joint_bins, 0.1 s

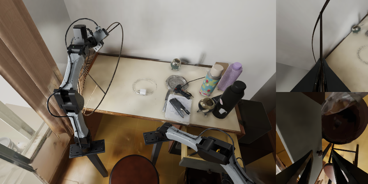R joints -144 149 113 -70 -26 -36, -294 -537 -60, 45 -20 -87, -81 31 -49, 48. L joints -14 103 120 -34 22 45, 484 46 437, 77 -58 -26, -60 -52 -61, 6. Camera -388 -13 969, 62 -11 -78, -17 -98 0

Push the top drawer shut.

130 132 129 127 126 129 127 128 128 128 128 128 128 0
